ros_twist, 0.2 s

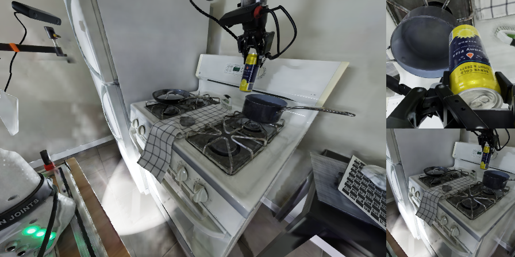R 724 -241 256, 31 -13 -94, 40 92 1, 59. Camera 136 -408 282, 67 52 -53, 63 -78 4

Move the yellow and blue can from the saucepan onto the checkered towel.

twist: {linear: {x: 0.022, y: 0.278, z: -0.008}, angular: {x: -0.01, y: -0.01, z: 0.00}}
gripper: {position: 0.019}
